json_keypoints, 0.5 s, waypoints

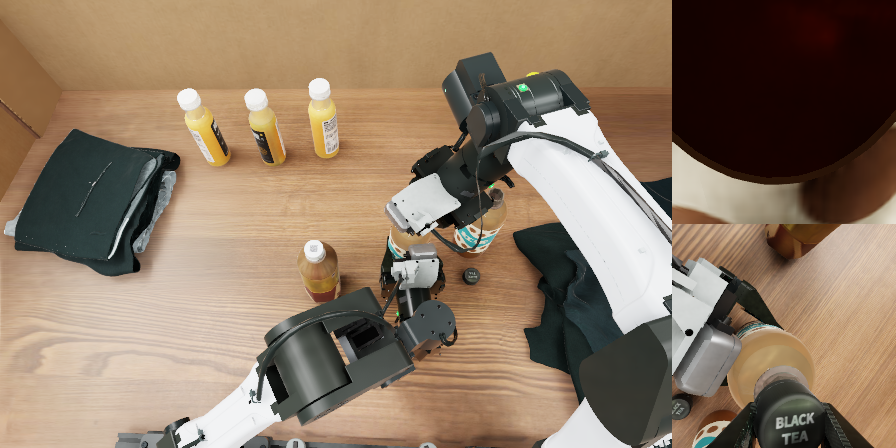R 339 -74 207, 1 39 -92, 76 60 25, 32. L 354 -64 66, 99 9 -4, 9 -100 -2, 56. Camera 49 8 752, 44 7 -89, 4 -100 -6
{"right": {"points": [338.3, -120.4, 318.0, 319.4, -89.4, 200.7, 358.7, -58.7, 213.8]}, "left": {"points": [234.5, -75.7, 71.5, 357.4, -102.4, 65.7, 350.2, -26.3, 67.3]}}

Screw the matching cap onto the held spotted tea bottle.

{"right": {"points": [335.8, -119.5, 315.3, 323.8, -85.5, 199.0, 354.7, -61.2, 210.2]}, "left": {"points": [234.0, -75.7, 71.7, 356.1, -97.1, 65.6, 350.8, -33.8, 67.3]}}
